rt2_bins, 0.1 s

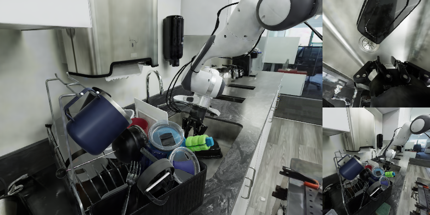R 600 -167 125, 10 37 -92, -96 27 0, 46. Camera 248 568 586, 54 -77 -35, -82 -58 0

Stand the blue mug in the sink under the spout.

0 122 134 148 131 133 105 122
